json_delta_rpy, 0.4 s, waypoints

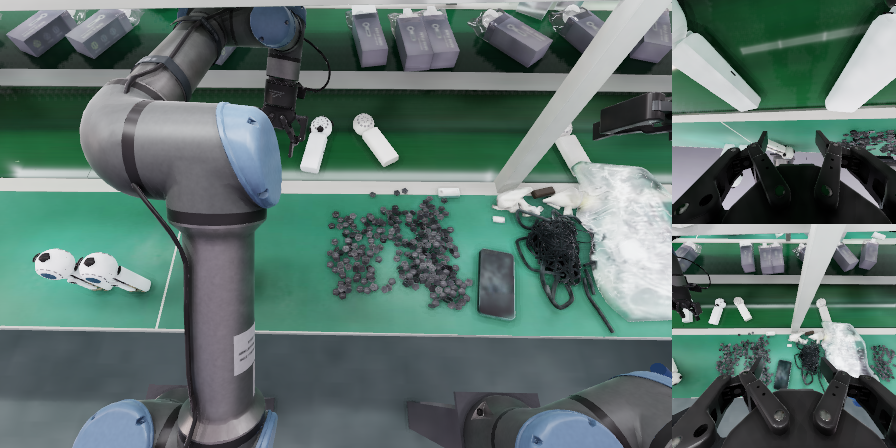R 377 -363 416, 47 -1 -88, 0 -100 1, 88. L 610 174 75, -64 17 -75, -16 -98 -9, 74. Camera 77 0 752, 44 2 -90, 2 -100 -1

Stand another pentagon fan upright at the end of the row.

{"left": {"position": {"x": 70.0, "y": -95.5, "z": -0.8}, "rotation": {"roll": -4.3, "pitch": -9.4, "yaw": -2.3}, "grip": 0.84}}
